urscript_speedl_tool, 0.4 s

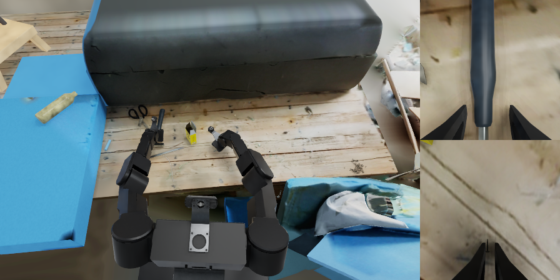R 39 1252 791, -29 92 27, 69 0 73, 9. L -307 1248 877, 6 74 67, 100 -1 -9, 44. Camera 1265, 0 83 55, 100 0 0

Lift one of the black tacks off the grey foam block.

speedl(in_tool([-0.006, 0.003, 0.002, 0.00, -0.03, 0.01]), a=5) # right
rq_move(255) # right
speedl(in_tool([-0.004, -0.002, 0.001, 0.01, -0.02, -0.01]), a=5) # left
rq_move(141) # left
